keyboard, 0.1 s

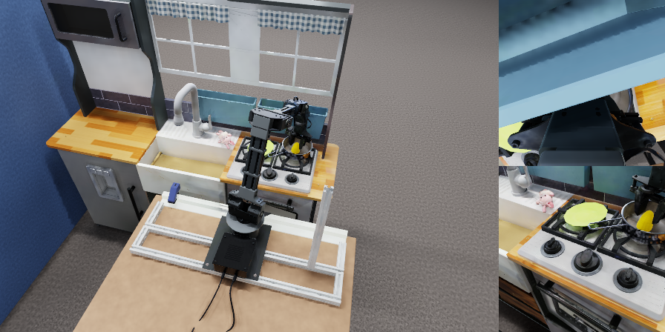R 169 837 969, 1 100 2, 83 0 -56, 32. Camera 895, 0 70 71, 100 0 0

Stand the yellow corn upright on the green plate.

> d2 r2 w1 x18
